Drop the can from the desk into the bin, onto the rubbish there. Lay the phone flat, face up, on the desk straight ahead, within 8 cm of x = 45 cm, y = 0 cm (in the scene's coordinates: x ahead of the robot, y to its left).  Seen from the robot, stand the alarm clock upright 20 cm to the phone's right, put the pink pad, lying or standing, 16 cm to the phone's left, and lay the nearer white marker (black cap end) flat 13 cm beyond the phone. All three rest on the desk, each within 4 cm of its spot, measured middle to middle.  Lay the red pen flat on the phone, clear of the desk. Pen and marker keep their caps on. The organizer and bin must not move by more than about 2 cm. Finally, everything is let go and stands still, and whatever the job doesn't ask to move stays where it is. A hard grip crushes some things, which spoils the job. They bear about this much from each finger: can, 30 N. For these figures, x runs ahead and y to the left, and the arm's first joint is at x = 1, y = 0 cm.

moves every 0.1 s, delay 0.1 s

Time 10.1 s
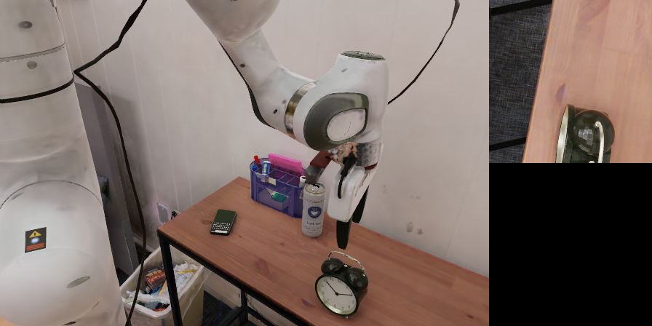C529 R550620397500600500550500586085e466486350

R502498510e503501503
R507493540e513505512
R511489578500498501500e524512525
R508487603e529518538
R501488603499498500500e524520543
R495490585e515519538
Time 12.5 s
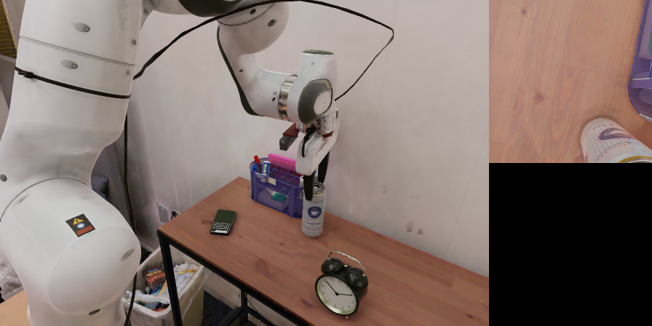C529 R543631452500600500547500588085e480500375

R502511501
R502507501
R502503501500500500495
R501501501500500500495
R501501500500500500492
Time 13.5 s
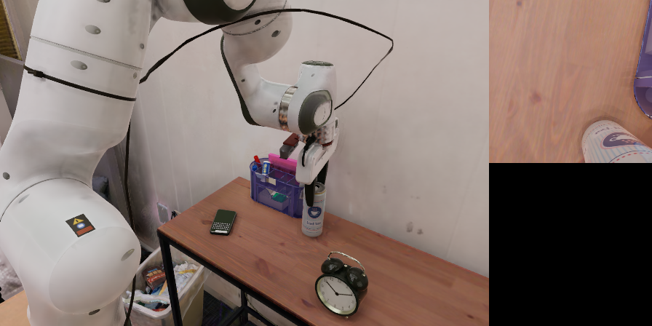C529 R543636452500600500547500588068e482502377

R500500501500500500492
R500500500500500500492
R500500500500500500492
R500500499500500500492
R500500500500500500492
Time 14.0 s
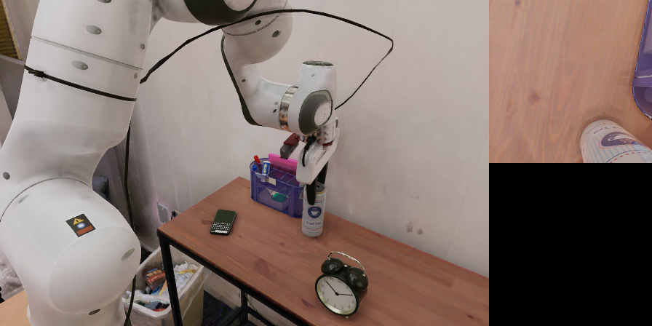C529 R544636452500600500547500588055e482503377

R499500500500500500495
R499500500500500500495
R500491500500500500506
R500481499
R494462493
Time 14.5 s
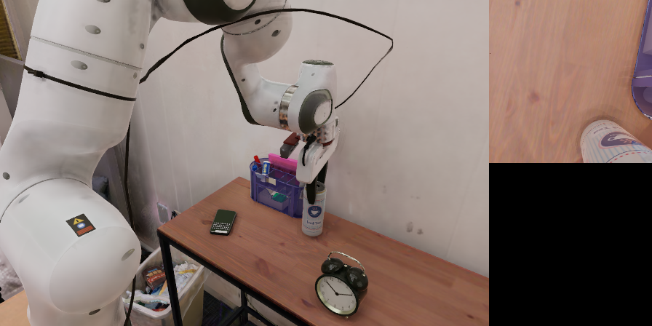C529 R544634452500600500547500588054e481501376

R487452486
R485461484
R487476486
R495495494
R499499499
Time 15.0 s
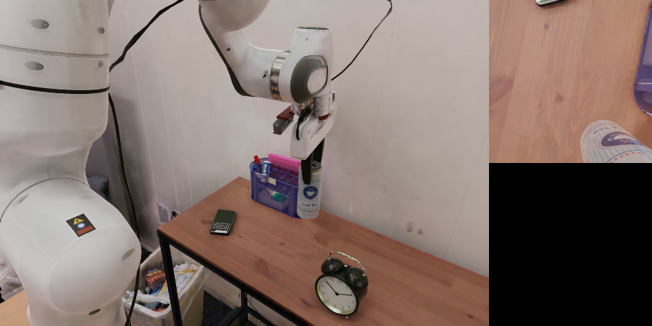C529 R539617446500600500547500588054e473493367

hold
hold
hold
hold
R496501505500498500500e500501502
R482504517500492499500e497502506
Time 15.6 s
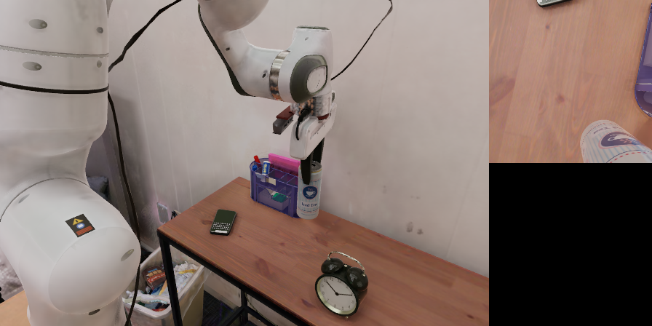C529 R538617447500600500547500588055e472493367

R462507534500484498500e493503513
R441511549500478497500e488504519
R425513555500473496500e484505522
R412514556500468496500e481506524
R398515554501465496500e476507524
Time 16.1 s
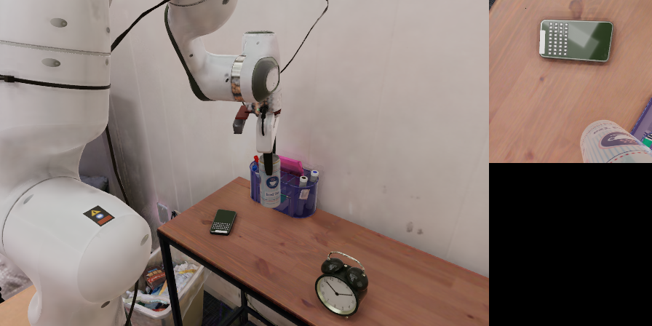C529 R510622468504600501509499600055e466494374

R387515547501464496500e471507524
R381515537502464496500e467507521
R381514525502465496500e466507518
R388512514503467497500e466506513
R400511504502471497500e469506510
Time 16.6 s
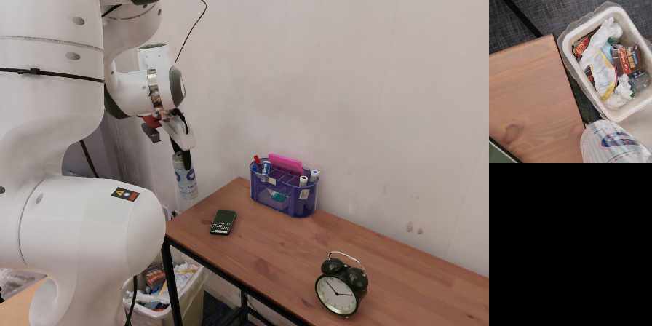C529 R448629487507599508444498583055e451498385

R417509498502476498500e473505506
R439507495502482498500e479504504
R466504497501490499500e488502502
R491502499500497499500e496501501
R503500502
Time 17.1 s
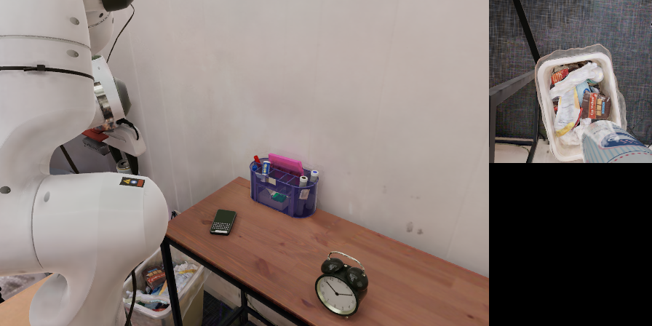C529 R413633486506599512420497560055e440500388

R503500501
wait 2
R500502502e499501502
R501511507500501500500e497508509
R503524515501504499500e493517519
R505538522501506498500e489528529
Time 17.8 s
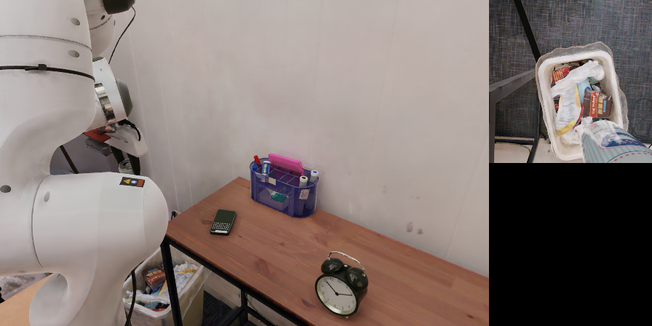C529 R414636488506599512421498561055e439503390

R506549527501506497500e484537535
R509557529502507495500e480546536
R512564530503507493500e476554535
R513571528504505492500e472562532
R514573526505504491500e470568526
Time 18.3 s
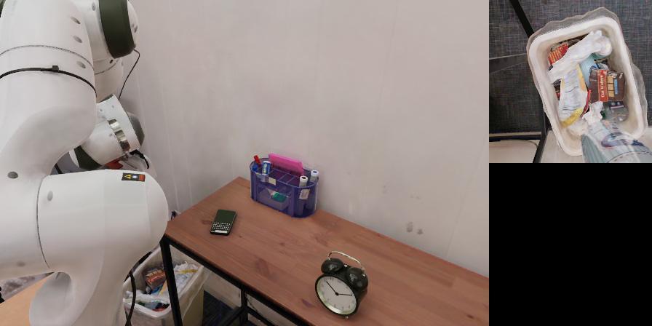C529 R419665500516598513428502570055e430525406

R514573523507502489500e470572519
R511570519508499488500e471574511
R507566515508496489500e474574503
R503562510508494490500e477571497
R498555507508493491500e482566491
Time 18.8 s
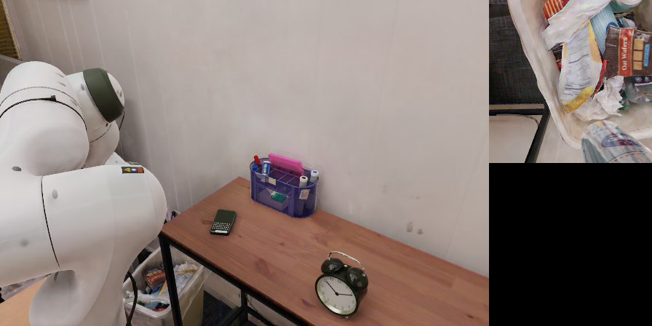C529 R424702507533592524428508569055e416561413

R493549503507491493500e486559487
R490541500506491494500e490550486
R490533498505492496500e494540487
R491523498504494497500e496529489
R494512500502496499500e499516494
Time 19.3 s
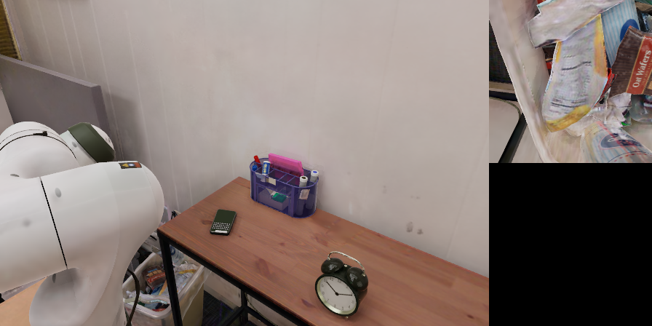C529 R420726506538585537420510559055e410587408

R499502502e500505498
R500498503
R501498502
hold
hold
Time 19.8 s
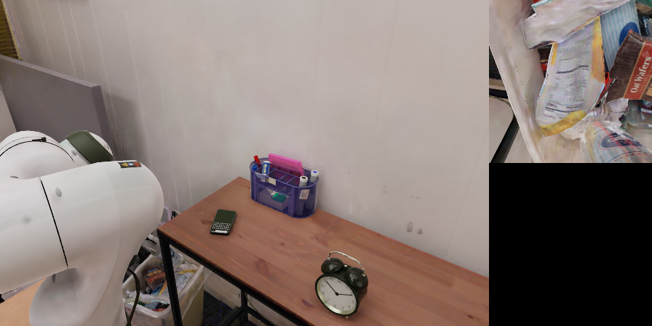C529 R420727506538584539418510557055e410591406

R500499500500500500531
R500499500500500500531
R500500500500500500519
hold
hold
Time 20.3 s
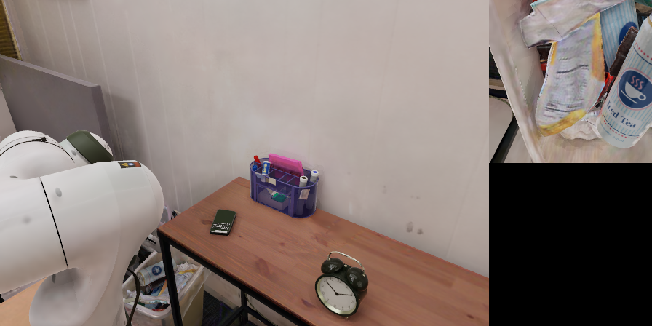C529 R419727506537584539418510557084e410591406

hold
hold
R499491499
R497482497
R495461493
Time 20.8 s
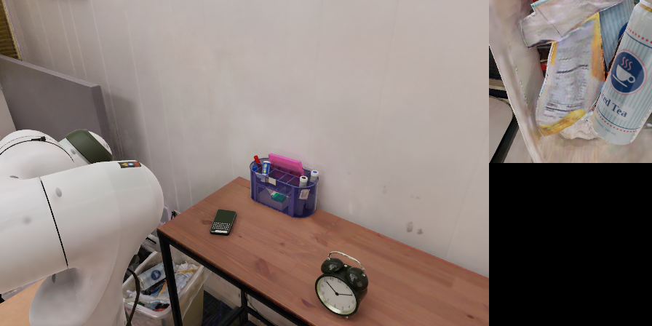C529 R419726506537584539418510557084e409588406

R494449490501501500500
R497443488501507501500
R500445488502513502500
R502447490502516504500
R501447491502517504500e498446494
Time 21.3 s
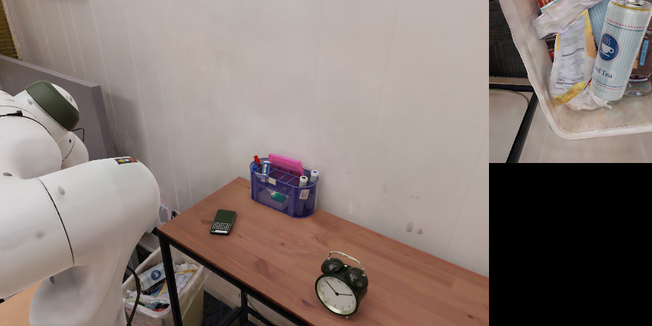C529 R417700503539584537426505567084e399563404

R502448490502518504500
R501448491502518504500
R501449490502518505500
R501448489502518504500
R501448491502518504500
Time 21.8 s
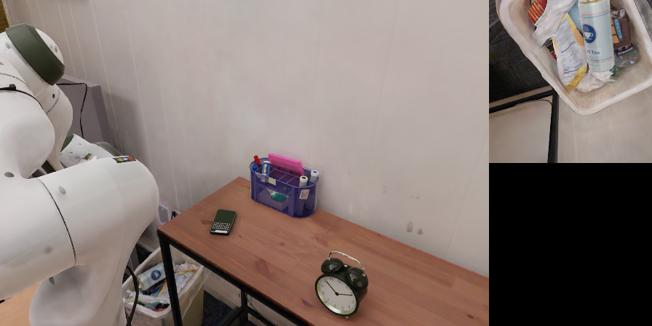C529 R418672499542586527452496587084e400538400

R501448491502518504500
R501449491502517504500
R502449491502517504500
R501461493502513503500
R501474495501509501500
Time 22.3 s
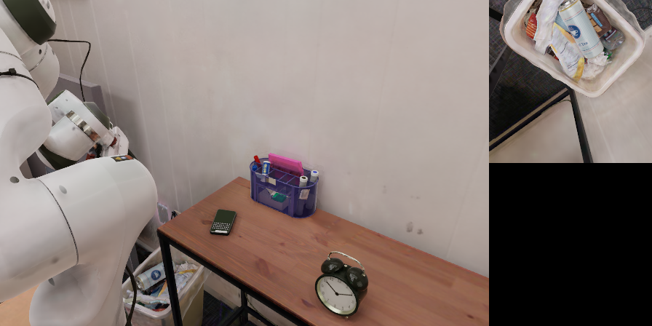C529 R418646495542589518482489598084e405519392

R501491498501504500500
hold
hold
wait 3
R505501499500503501500e503499501
R518502494501510504500e512495503
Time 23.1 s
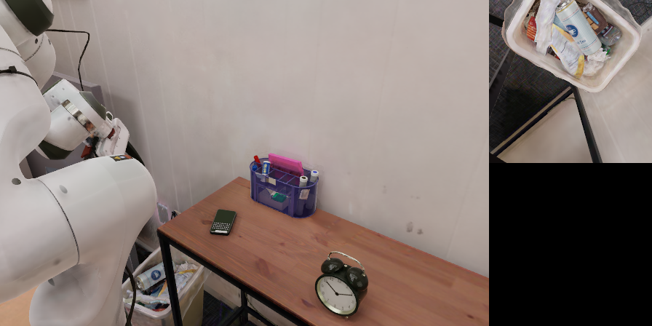C529 R419641494543589516488488599084e407515390

R536504487502520508500e524489506
R550505479503529512500e537483507
R557505474504535514500e546480505
R559504467505540514500e550478501
R559500463506544514500e553477495
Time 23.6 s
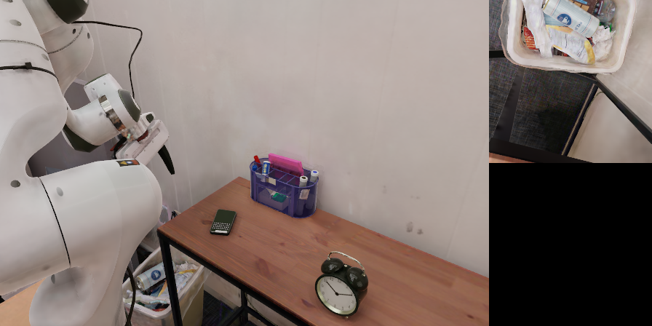C529 R442644484531595503539484591084e422509392

R556497459506546514500e553476488
R551495458506547513500e550477482
R545493458506545511500e544480478
R538492461505541509500e537482475
R531492465505537507500e529484474
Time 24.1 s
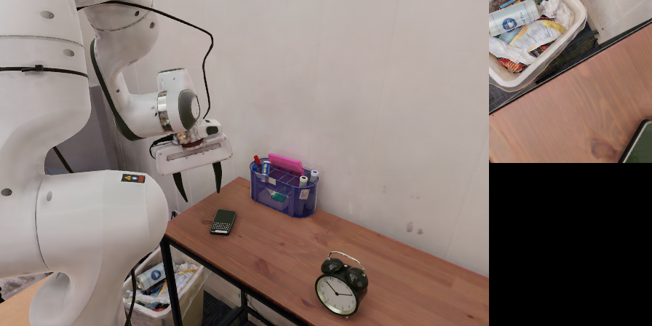C529 R471641463508600496596493526085e446498385

R524493471504531505500e522488477
R516495478503522504500e514491482
R508496487501512503500e507495489
R502498497501505501500e502498496
R498500501
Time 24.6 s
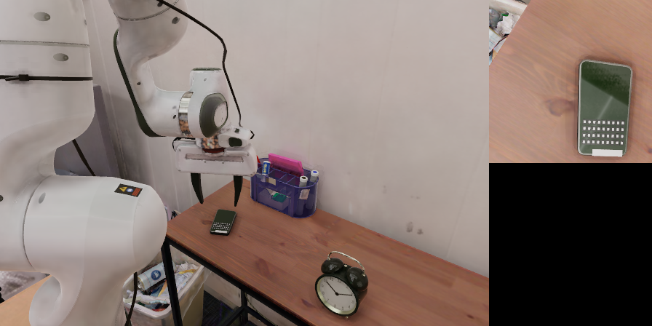C529 R481638452500600500599500484085e455493376

R498500501
hold
hold
R501504504500500500495
R501509507500500500495
R502519514
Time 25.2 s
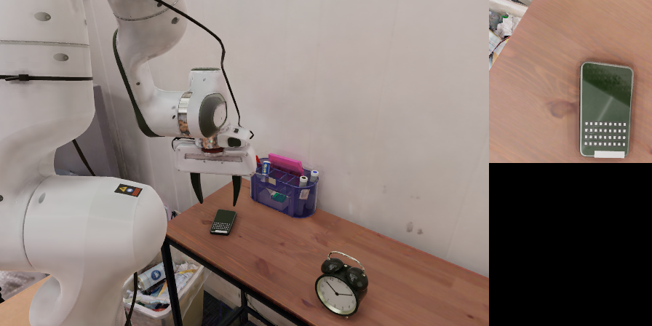C529 R481639452500600500599500483082e455494377

R502525518
R503527520
R503527519
R501528514
R500531510
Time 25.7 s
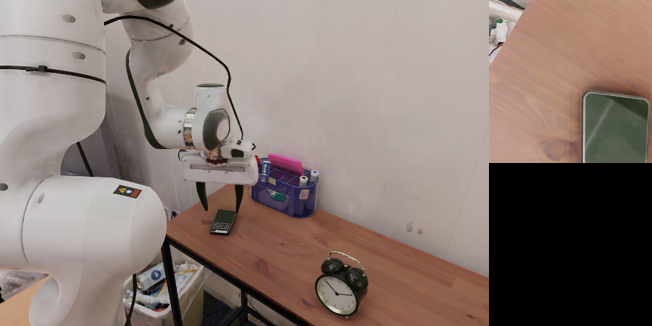C529 R482651460501600500599499483080e456502389

R500520505
R500514503
R500512501
R499514500
R500512502
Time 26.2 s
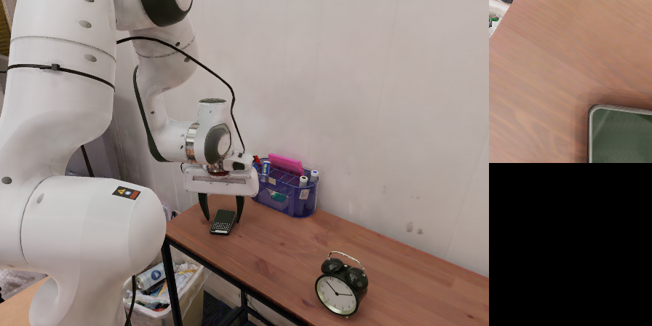C529 R482661462500600500599500483080e457508396

R499503502500500501492
R499499501500500501492
R499500500499500501485
R499500500500499500485
R499500500500499500485
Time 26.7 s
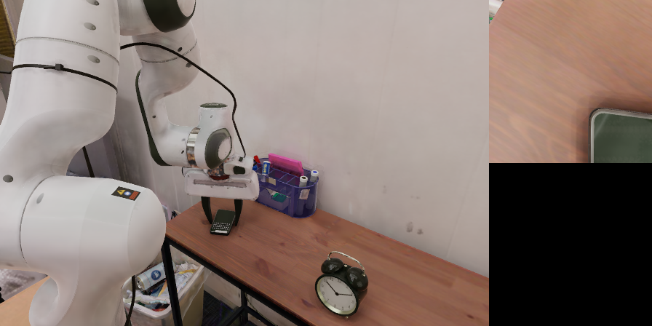C529 R482663462500600500599500483064e457510397

R499500500500500500485
R499500500500500500485
R499500500500500500492
R499500500500500500492
R499493500500500500492
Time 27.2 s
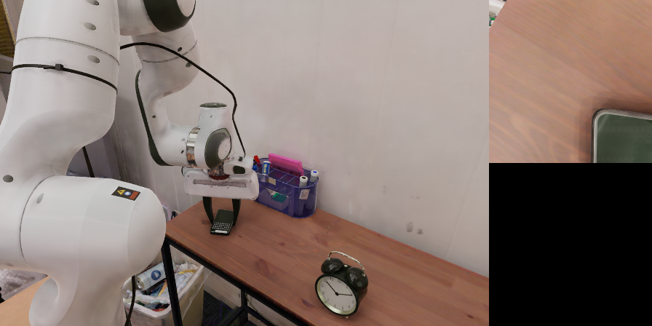C529 R482663462500600500599500484058e457509397

R500485500
R501479500
R501479499
R501489499
R501497499
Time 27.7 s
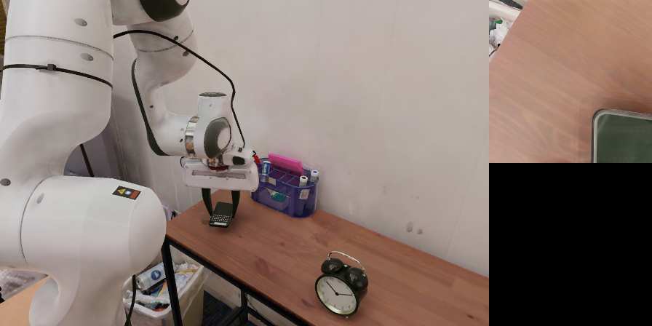C529 R482656462500600500599500484058e457505393

hold
hold
hold
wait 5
R503498496500502500490
R505495492500504500490
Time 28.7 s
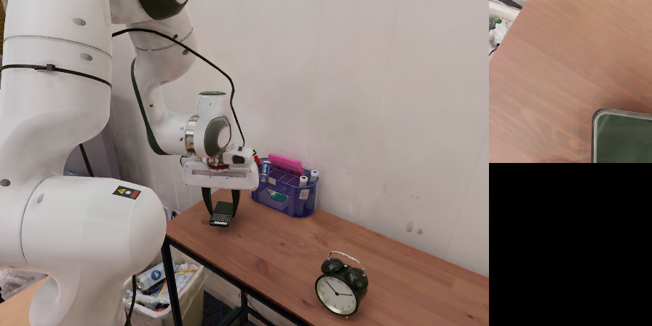C529 R482655462500600500599500483058e457505392

R512493482500507500490
R515493475500509501490
R519496471500509501490
R518498472500509500490
R517498472501509500490
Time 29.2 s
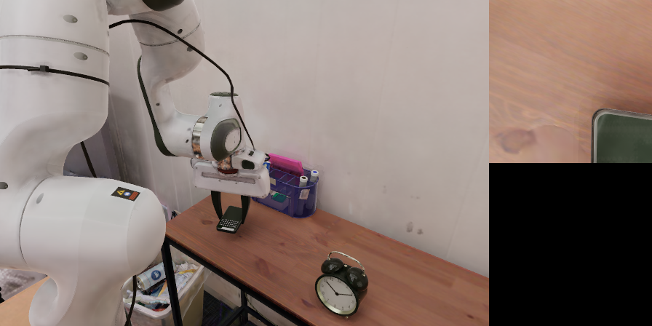C529 R490653452500600499595500469058e459501388

R516498472501509500490
R518498471501509501490
R518499472500509501490
R517499473500509500490
R518499473500508500490
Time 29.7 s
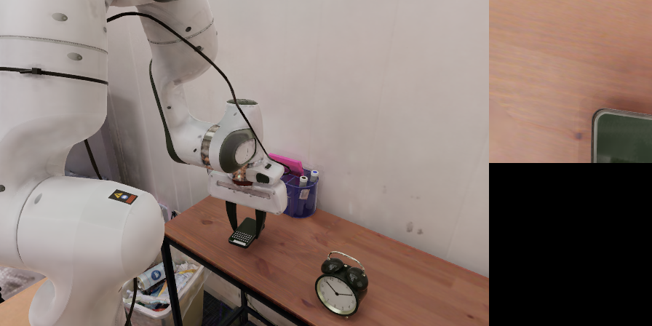C529 R500653437500600499588500453058e462498383

R517499472500509500490
R517499473501509501490
R510499484501505500490
R506506489501503500490
R504511491500503500490
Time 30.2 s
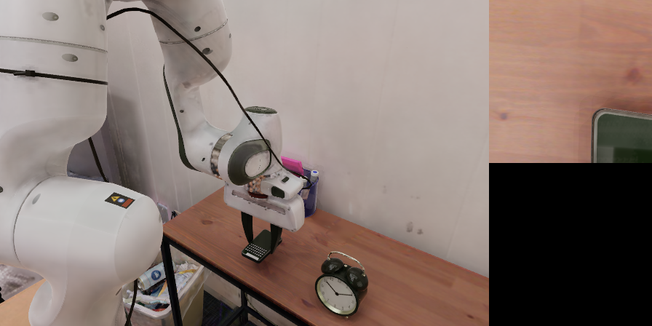C529 R508653426500600500581500442058e466497379

R507514488500504501490
R506508493
R501506499
R499508501
R499510500
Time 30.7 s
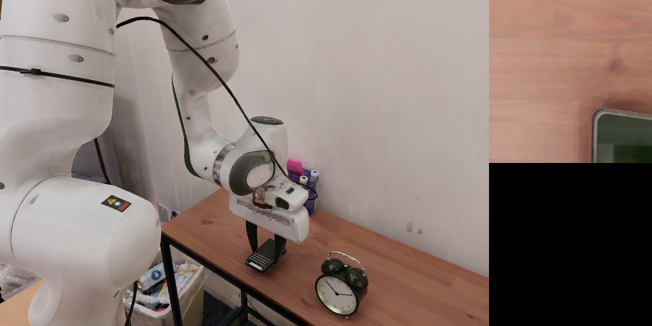C529 R510658422500600499579500439058e468499382

R501509500
R500507500
R499504500
R500505500
R500505501
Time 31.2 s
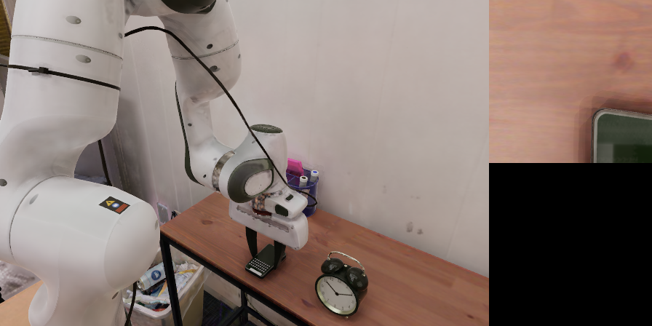C529 R510662422500600499579500439058e470502385

R500504500
R500502500
R499500500500500500515
R499500500500500500515
R499500500500500500510
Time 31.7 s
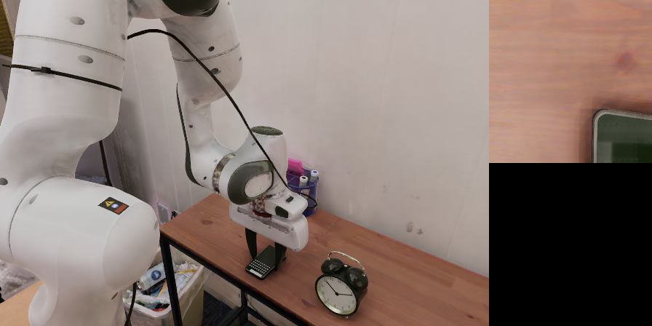C529 R511663422500600499579500439066e470502385

hold
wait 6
R500491500
R500481500
R505466510506500496500
R509459519511501493500
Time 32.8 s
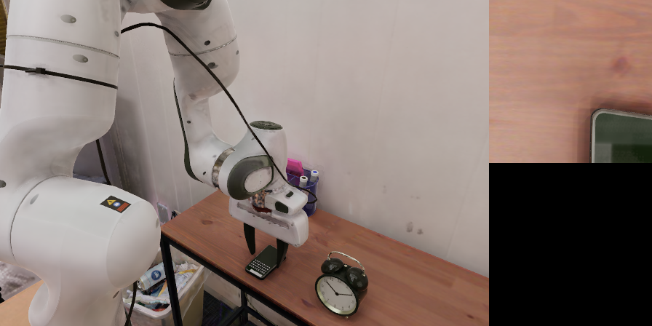C529 R511658423501600501579500439071e468500382

R512460525514501490500
R512464525513501490500
R514464528514501489500
R513463527515501489500
R514462527515501489500
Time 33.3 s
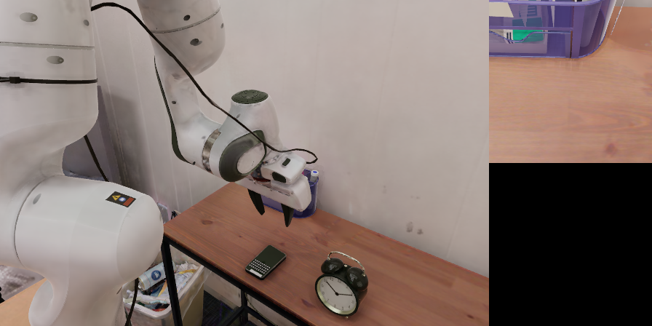C529 R518637438519595526578502438071e463492371

R513464527515501490500
R513465528514501490500
R514465527515501490500
R510474520511501492500
R507482514507500495500
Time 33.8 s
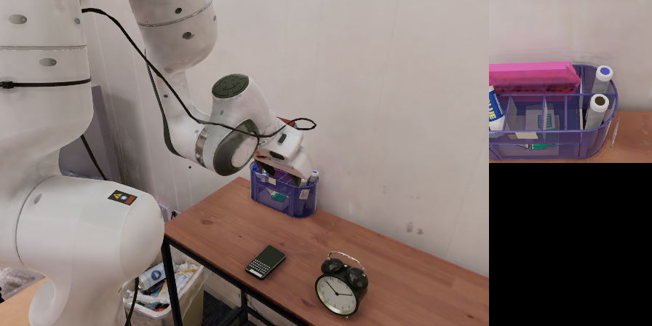C529 R525618452536579550577504437071e462490368

R503493506503500498500
R501498503
hold
hold
hold
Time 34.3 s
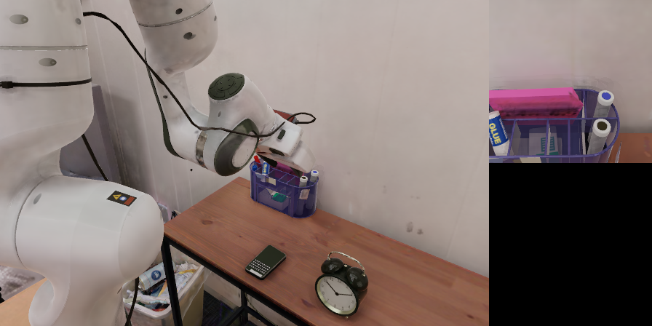C529 R526615454539575553578505437071e462490368

hold
hold
hold
hold
hold
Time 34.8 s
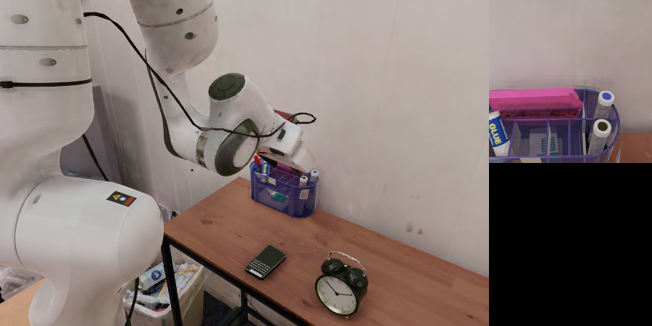C529 R526615454539575553578505437071e462491369

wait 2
R503502505500500500495
R506505509500500500495
R513511517499499500490
R517515521499499500490
R520517525500499500490
R519518525500499500490
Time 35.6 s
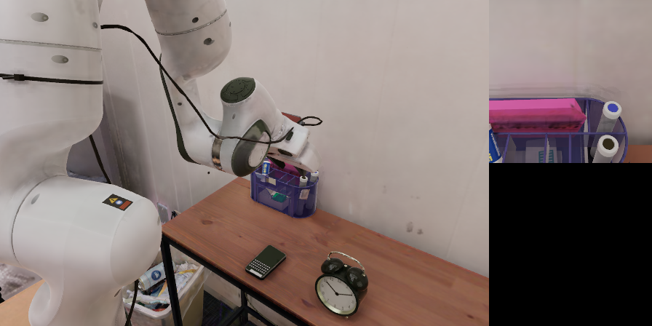C529 R531620462538576553578504438057e466495376

R516521522500499500490
R515523520500499500490
R510522516500500500490
R509519512500500500492
R504511507
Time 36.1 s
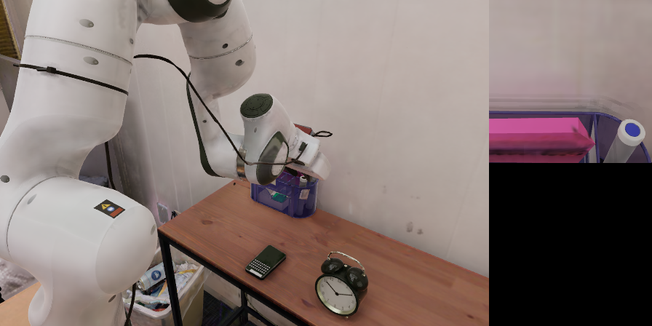C529 R539632471537576553579504439039e474505387

R503506504
R502501502501500500495
R500500501500500500495
R500499500500500500490
R500499500500500500490
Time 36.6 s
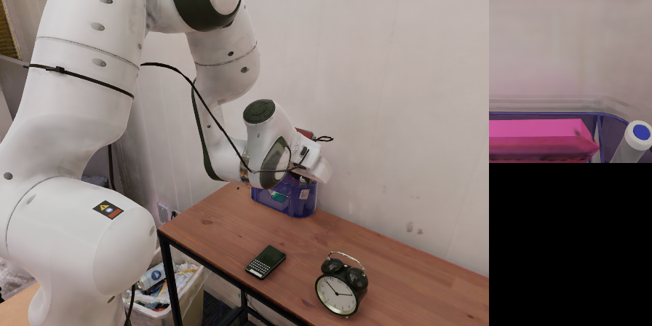C529 R540634473537576554579505439031e475508389

R500499500500500500490
R500499500500500500490
R500499500500500500490
R500499500500500500490
R500499500500500500495
